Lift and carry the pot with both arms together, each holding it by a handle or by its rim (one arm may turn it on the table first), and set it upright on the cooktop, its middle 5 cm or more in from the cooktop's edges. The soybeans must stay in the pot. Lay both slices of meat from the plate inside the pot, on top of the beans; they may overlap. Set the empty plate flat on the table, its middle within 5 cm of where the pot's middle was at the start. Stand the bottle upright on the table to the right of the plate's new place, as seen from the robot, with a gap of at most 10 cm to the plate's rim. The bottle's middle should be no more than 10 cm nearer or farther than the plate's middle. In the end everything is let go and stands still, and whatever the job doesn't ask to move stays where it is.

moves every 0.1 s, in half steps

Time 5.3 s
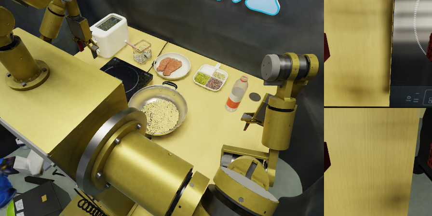C554 R587678349503600502583498445085e570649305 L406680468500600500582500443085e372650437

L518506490e507502496
R497504502 L559518465495500496500e524508486
R497504502 L612532430491502490500e548516470
L651536391487502487500e565520456
L665530358483502485500e572516449
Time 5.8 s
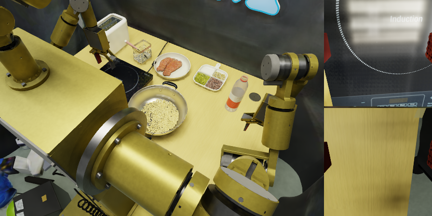C554 R587678349503600502583498445084e570649305 L434686449510599492582487445084e382653430

L661518341480504485500e573514444
L639506344481502486500e567508445
L605498366484502491500e552504455
L560496417491502497500e533500473
L518498473e510500491
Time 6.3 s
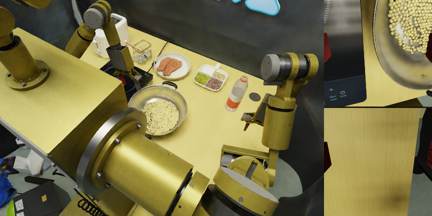C554 R587678349503600502583498445084e570649305 L463686417520596479580472447084e396655419

hold
L495504503
L495504503
L497502502
hold
R467514520504498507500e483510504
R381544570513496523500e446534512
R284564612522494543500e403554517
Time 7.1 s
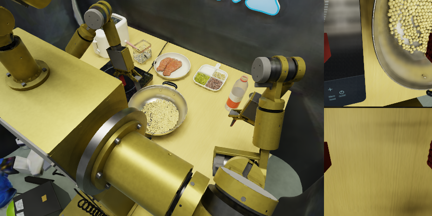C554 R570684359491599509583513446084e563654306 L464686416520596478580472447084e396655419

R222550617525494558500e376558516
R234516592519498557500e384544513
R323494552510498539500e421524508
R427494518504498517500e466508503
R487500502
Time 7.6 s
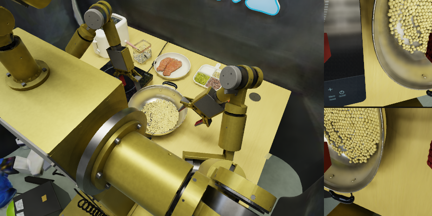C554 R524687376458588520574547452084e542662309 L463687416520596478580472447084e396655419

hold
hold
hold
R498508501500500500483 L501508502500500500483
R498516504500500500483 L501518502500500500483
R495522503500500500460 L501524502500500500461e473504521
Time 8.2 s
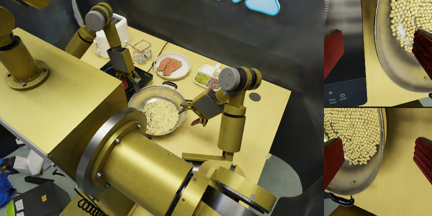C554 R523689377457588521574547451060e542663308 L464689416519596478580472447060e395656419

R493526504500500500476e525506476 L503528501500500500476e469502526
R495524503498500501487e532504476 L499526503500500500487
R497526499497500499493 L500524500500500500493
R491522504499500498493 L503524498500500500493
R492516503499500498493 L503518498500500500493e486498514
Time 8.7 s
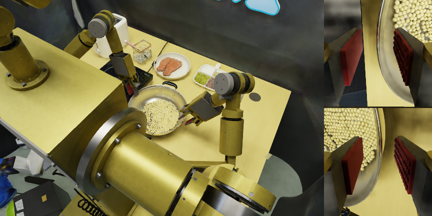C554 R521695378458588520574547451030e545665304 L465695416520596478580471447030e390657421

R495514503e515502487 L502516496e485496517
R493516504e519502485 L502516499
R497514499 L502512499
R499504498500500500470 L499504498500500500470
R502498499500500500470 L499498498500500500470
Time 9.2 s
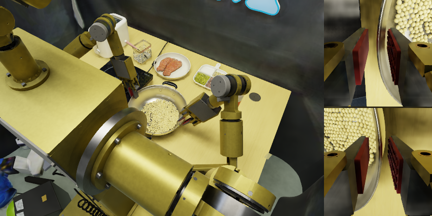C554 R520698379458588520574546451018e547665302 L465698416520596478580471447018e388657423

R502498499500500500482 L500498500500500500482e496492512
R502500499502498499492e509498496 L499500503501498502493e496492512
R500494500500498500492 L498494504501498502493
R502486499500498500492 L498486501500498500493
R502478499 L499478503
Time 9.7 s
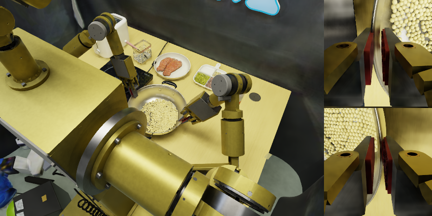C554 R520696379457588520573547450008e548664303 L466696415520595478578471445007e388656425

R502474499 L499474503
R501474502 L499474503
R501474502e517488510 L499474503e505480521
R500482500e519490504 L499482503e500482522
R502494499 L498494504
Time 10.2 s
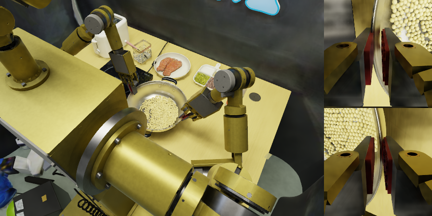C554 R520690379457588520573547450008e550662305 L466690415520595478578470445007e389652428

hold
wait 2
R498492501 L496494505
R494484506 L494484509
R492480510 L492480513
R491478511 L488480515
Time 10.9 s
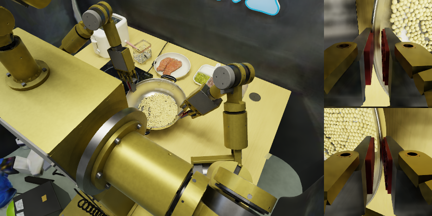C554 R518687381457588520573547450008e551660308 L464686416520595478578470445007e390651429

R491478511 L488478515
R489478512e517484515 L488478515e497482521
R494484509e522486507 L492484510e496484519
R495492511 L488490515
R485492517 L483492521
